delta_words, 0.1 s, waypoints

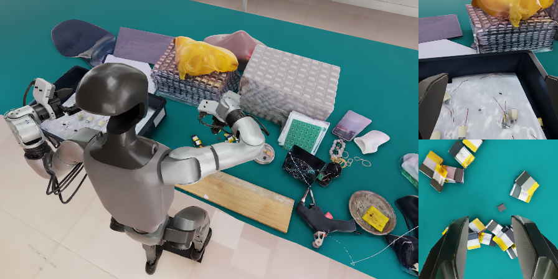R 29 726 529, -24 96 10, 41 1 91, 34. L -415 563 532, 59 26 77, 80 -1 -61, 82. Camera 823, 0 84 55, 100 0 0

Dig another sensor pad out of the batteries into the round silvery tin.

R right 20 down 47 away 17 ccw 18 close 15 L right 0 tipaway 0
